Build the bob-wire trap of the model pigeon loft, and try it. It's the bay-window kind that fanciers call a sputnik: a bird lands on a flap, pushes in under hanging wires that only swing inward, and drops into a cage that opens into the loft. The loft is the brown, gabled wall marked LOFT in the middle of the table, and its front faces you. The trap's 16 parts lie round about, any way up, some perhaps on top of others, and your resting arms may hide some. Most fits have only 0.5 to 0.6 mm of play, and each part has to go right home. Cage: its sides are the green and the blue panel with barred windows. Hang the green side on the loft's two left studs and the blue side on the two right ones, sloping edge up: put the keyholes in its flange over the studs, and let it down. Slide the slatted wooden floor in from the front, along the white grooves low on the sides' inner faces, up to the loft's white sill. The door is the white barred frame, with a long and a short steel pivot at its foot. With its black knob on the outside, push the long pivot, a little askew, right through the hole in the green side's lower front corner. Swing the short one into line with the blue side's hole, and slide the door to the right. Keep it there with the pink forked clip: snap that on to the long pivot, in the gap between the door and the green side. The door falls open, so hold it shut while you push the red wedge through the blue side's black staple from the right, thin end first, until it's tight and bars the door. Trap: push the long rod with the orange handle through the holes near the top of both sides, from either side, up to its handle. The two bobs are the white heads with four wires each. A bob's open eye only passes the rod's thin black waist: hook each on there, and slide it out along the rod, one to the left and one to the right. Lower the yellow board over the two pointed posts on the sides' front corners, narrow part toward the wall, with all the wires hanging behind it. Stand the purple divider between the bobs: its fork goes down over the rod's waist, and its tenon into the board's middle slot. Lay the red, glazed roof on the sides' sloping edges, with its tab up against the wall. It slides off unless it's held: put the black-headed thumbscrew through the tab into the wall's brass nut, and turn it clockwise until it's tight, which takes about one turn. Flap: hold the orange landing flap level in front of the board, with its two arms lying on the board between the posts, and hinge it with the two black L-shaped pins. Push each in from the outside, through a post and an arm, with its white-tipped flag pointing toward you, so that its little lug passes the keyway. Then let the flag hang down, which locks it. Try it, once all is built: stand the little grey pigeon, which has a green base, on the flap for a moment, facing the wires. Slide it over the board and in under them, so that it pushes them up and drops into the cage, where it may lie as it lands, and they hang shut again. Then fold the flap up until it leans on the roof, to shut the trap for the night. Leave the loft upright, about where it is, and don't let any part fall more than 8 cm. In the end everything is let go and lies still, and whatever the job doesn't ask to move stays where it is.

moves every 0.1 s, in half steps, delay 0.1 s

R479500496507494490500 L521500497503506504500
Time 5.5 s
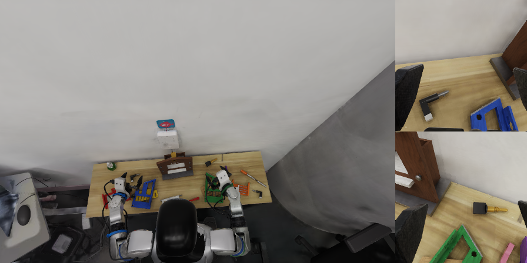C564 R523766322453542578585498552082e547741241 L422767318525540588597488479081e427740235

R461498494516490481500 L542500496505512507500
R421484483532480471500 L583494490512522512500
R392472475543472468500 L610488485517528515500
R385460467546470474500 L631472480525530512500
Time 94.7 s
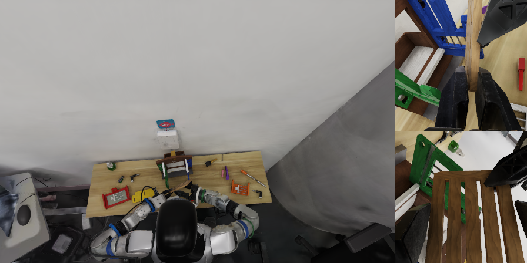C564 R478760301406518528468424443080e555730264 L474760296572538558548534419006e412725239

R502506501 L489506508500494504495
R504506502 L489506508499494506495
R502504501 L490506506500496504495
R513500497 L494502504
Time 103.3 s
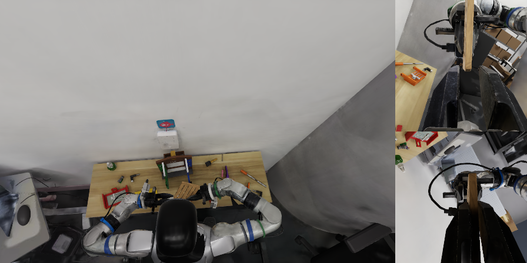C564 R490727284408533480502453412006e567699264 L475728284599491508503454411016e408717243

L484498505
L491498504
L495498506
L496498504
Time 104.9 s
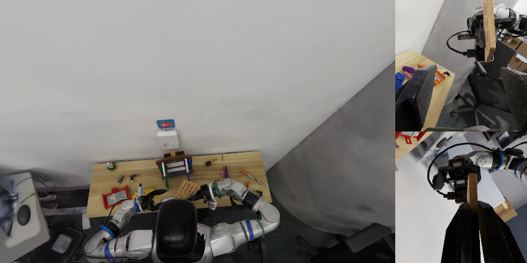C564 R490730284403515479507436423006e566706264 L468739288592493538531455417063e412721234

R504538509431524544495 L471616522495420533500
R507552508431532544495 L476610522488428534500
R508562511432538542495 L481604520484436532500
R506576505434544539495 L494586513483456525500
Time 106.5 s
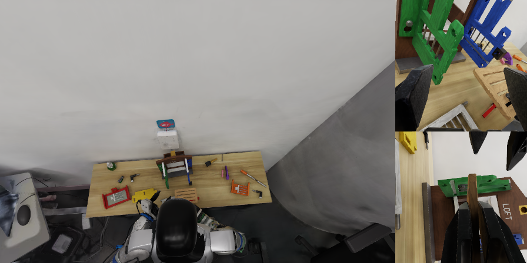C564 R480778290422493563508400500006e541744246 L462767294551522583583464458063e424733222

R454528497501490480495
R463514488501488489495
R476508481500490496495
R482502478498490499495
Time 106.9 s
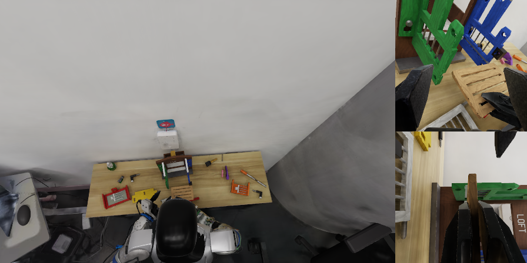C564 R477781293422499562500400499006e537745249 L462767294551522583583464458063e424733222

R482498478499492502495
R480496477499490502495
R482496478499492502495
R486496479498492504495
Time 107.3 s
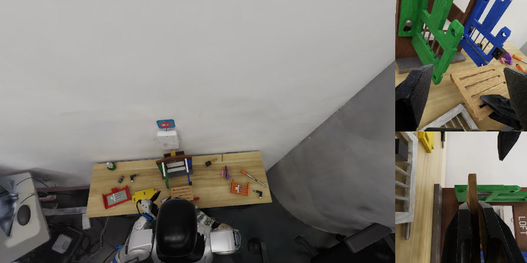C564 R475781292420500561500400499006e537745249 L462767294552522583583464458063e424733222

R493498487
R496500494
R497500496
hold
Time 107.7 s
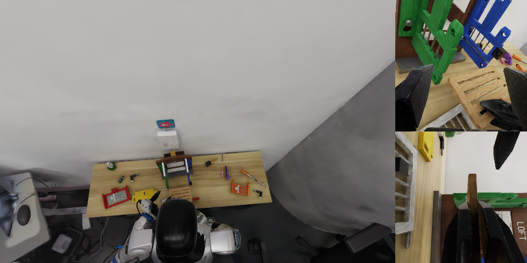C564 R474781291419499559500400499006e537745249 L463767294552522583583464458063e424733222

hold
R496500503
R495500506498498499495
R494500513
R496500516
R499500520
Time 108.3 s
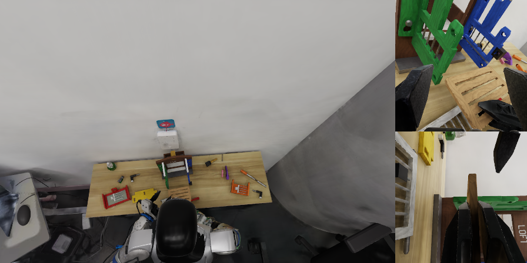C564 R473781291418500557500400500006e536745250 L463767294552522583583464458063e424733222

R499500520
R500500522
R501500525
R504502520
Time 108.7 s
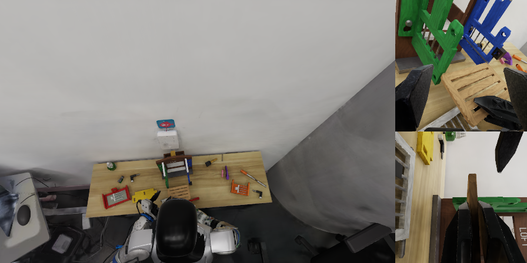C564 R472781292417500556500400500006e536745251 L463767294552522583583464458063e424733222

R505500518
R505498518
R505498516
R505498518
R505498516
R504498515
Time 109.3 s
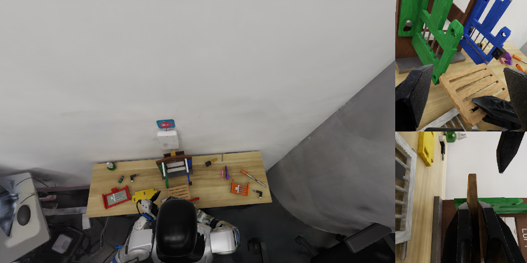C564 R472781292417500555501400501006e536745251 L463767294552522583583464458063e424733222

R504498515503506499495
R504498515503506499495
R504498515
R506498514
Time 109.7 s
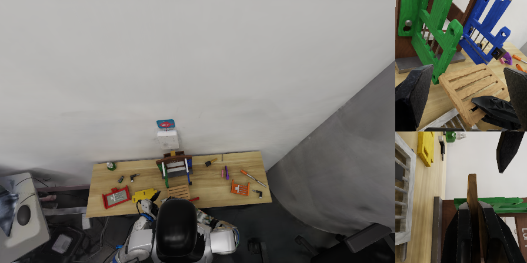C564 R472781292417500556501400501006e535745251 L463767294552522583583464458063e424733222

R506498514
R506498514
R507496508
R509496504
R509494500
R509496496
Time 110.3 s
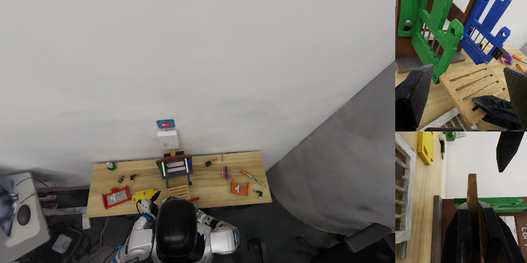C564 R473781292418500557500400501006e536745251 L463767294552522583583464458063e424733222

R506494496
R504494497
R502496496
R504500497
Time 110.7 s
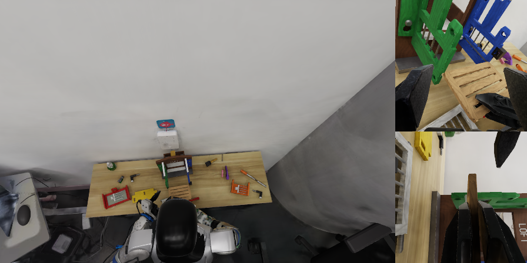C564 R473781293419500558500400500006e537745250 L463767294552522583583464458063e424733222

R504502497
R501504498
R496504498
R495502497
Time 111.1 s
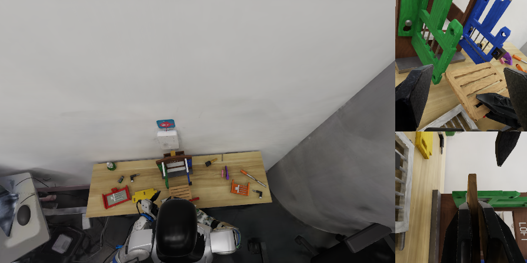C564 R474781293419500559500400500006e537745250 L463767294552522583583464458063e424733222

R495498497
R495494497
R496494498
R500494500
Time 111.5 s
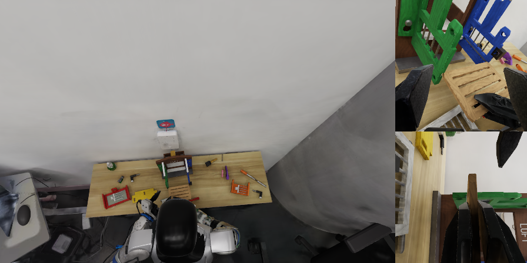C564 R473781293419500559500400500006e536745251 L463767294552522583583464458063e424733222

R501496503
R500498504
R498500508
R497500510
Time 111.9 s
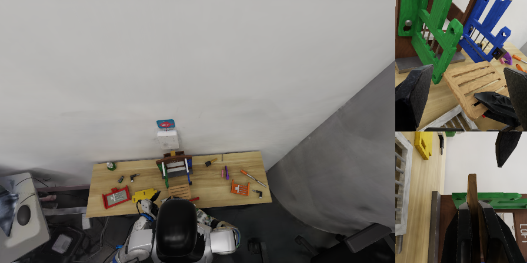C564 R473781294419501558499400500006e536745251 L463767294552522583583464458063e424733222

R497498505
hold
hold
hold
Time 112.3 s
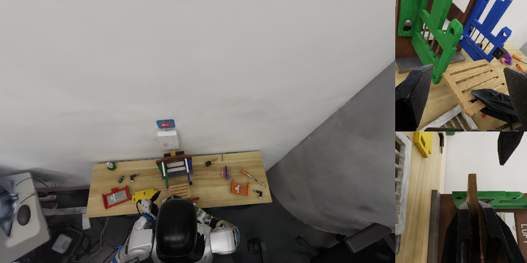C564 R473781295419500558499400499006e535745252 L463767294552522583583464458063e424733222

R497498510
R496500522
R495502533
R494502535500502500495
R494500535
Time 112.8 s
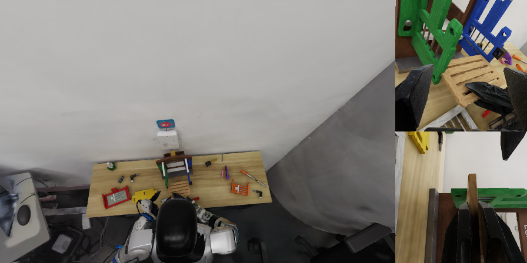C564 R472781300418500558500400499006e534745255 L463767294552522583583464458063e424733222

R496502536
R496500536
R496500536
R499502524
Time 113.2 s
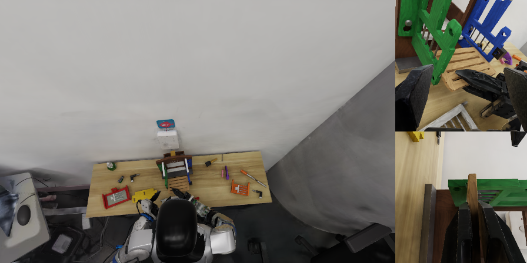C564 R471781306419500558499400499006e530744260 L463767294552522583583464458063e424733222

R498502521
R500502522
R497500523
R500500518
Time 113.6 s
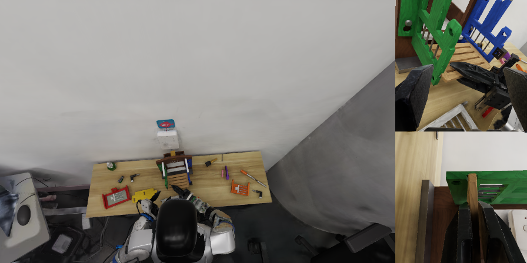C564 R470781309419500558500400499006e528744262 L463767294552522583583464458063e424733222

R499500515
R498500517
R499500520
R499502520
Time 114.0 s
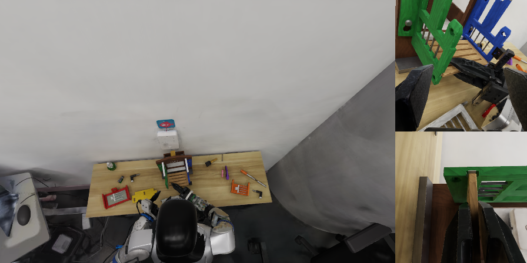C564 R470781311419500559500400499006e526743264 L463767294552522583583464458063e424733222

R500502513
R498500508
hold
hold
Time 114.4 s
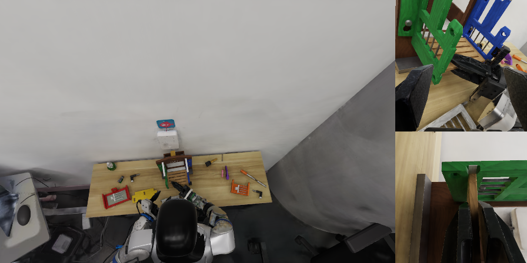C564 R470781313419500558500400499006e524743265 L463767294552522583583464458063e424733222

hold
hold
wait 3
R502500501499502502514
R500500500499502502512
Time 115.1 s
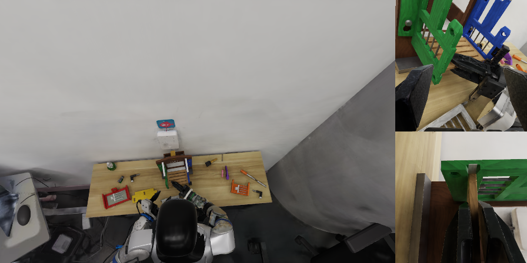C564 R470781313419500559500400500008e524743265 L463767294552522583583464458063e424733222

R500500500500500500508
hold
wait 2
R514500489
R523500480
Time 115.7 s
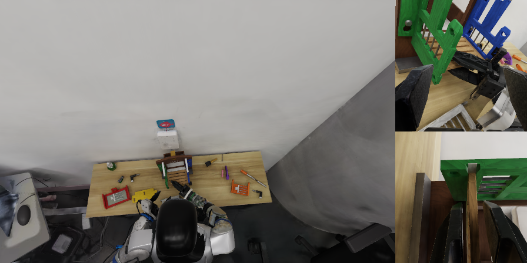C564 R471781313420500559500400500017e526743265 L463767294552522583583464458063e424733222

R525500477
R513500482
R509500482
R512502484
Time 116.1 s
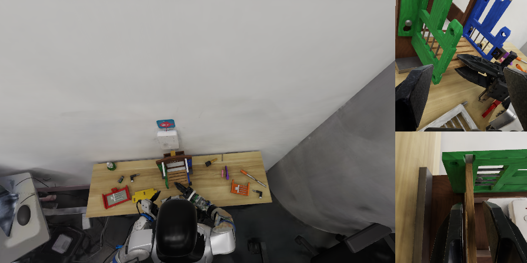C564 R474781310420499559501400500017e531743262 L463767294552522583583464458063e424733222

R512502484
R512502486
R512504484
R512504484
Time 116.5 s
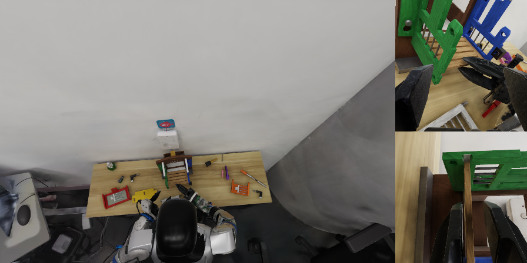C564 R477781309420499559501400500017e533743261 L463767294552522583583464458063e424733222

R506504487
R502502492
R501504494
R499502493
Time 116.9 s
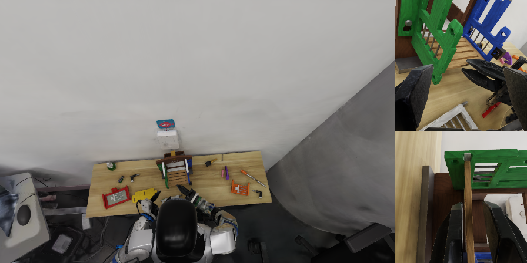C564 R477781308420499559501400500017e534743260 L463767294552522583583464458063e424733222

R501504494
R501504494
R502504496
R502502496
hold
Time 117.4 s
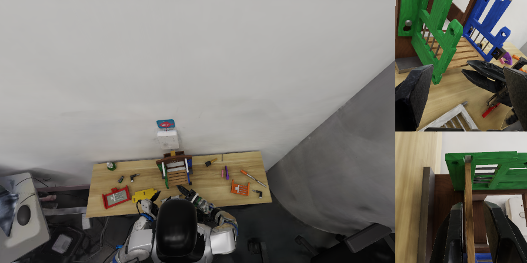C564 R477781307419499559501400500017e534743260 L463767294552522583583464458063e424733222

hold
hold
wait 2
R498500499
R509500504500504500523
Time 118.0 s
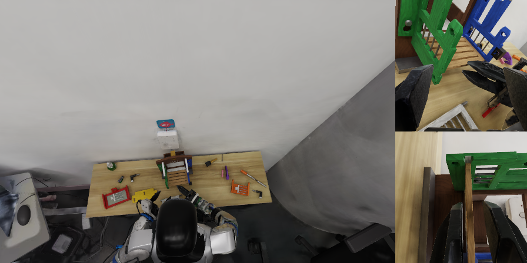C564 R477781307419499559501400500017e535743260 L463767294552522583583464458063e424733222

R519500512501508498523
R527498518501510498513
R530496521503512499500
R531496522502512501500
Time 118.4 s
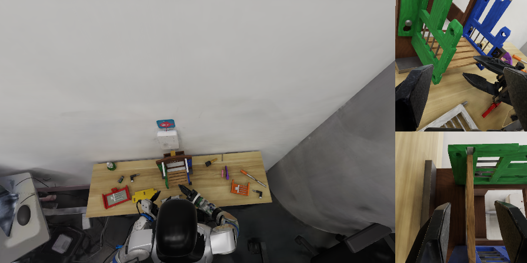C564 R481781309421500561498400499039e536743259 L463767294552522583583464458063e424733222

R531494522502514501500
R535494524502514501500
R534494526502516501500
R539494530503518499500
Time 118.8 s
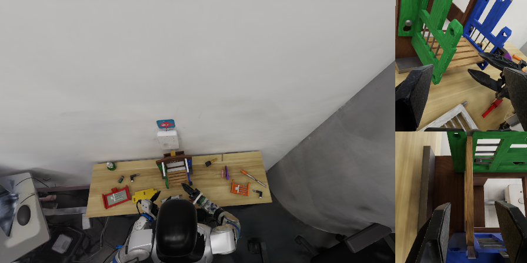C564 R484781310424500564499400499039e538743259 L463767294552522583583464458063e424733222

R549494536504520497500
R554494540504520496500
R554496540504522496500
R555496538504522496500
